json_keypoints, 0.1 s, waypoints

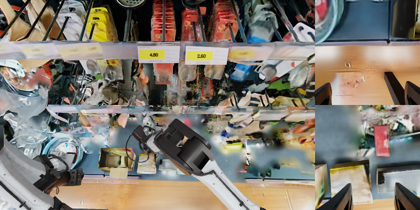R 320 28 193, 27 -4 -96, -7 -100 2, 45. L 170 395 235, 25 -1 -97, 1 -100 1, 75. Camera 48 -5 1131, 48 3 -88, 2 -100 -2
{"right": {"points": [287.2, 32.5, 308.0, 322.0, 60.2, 191.9, 317.7, -5.0, 193.4]}, "left": {"points": [140.0, 395.9, 351.2, 170.5, 347.5, 235.4, 169.8, 443.0, 234.6]}}

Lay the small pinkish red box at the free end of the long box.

{"right": {"points": [298.5, 9.7, 264.2, 332.2, 37.6, 147.7, 326.4, -27.9, 148.9]}, "left": {"points": [140.1, 395.1, 351.0, 170.7, 347.1, 235.0, 170.4, 443.1, 234.9]}}
